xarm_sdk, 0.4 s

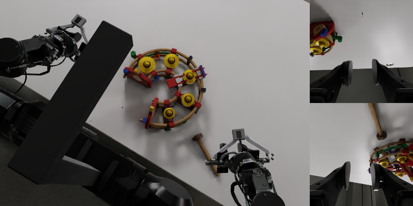R 229 -240 171, 44 31 -84, -57 82 1, 39. L 264 273 201, 57 -4 -82, 6 100 0, 39. Camera 38 -107 1193, 18 11 -98, 53 -85 0
right.set_servo_cartesian([228.9, -240.3, 171.4, 179.6, 32.8, -145.4])
right.set_gripper_position(399)
left.set_servo_cartesian([264.2, 272.9, 201.0, 180.0, 35.1, 176.4])
left.set_gripper_position(400)

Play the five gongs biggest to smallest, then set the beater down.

right.set_servo_cartesian([267.9, -264.2, 198.1, 180.5, 34.7, -168.1])
right.set_gripper_position(402)
left.set_gripper_position(405)
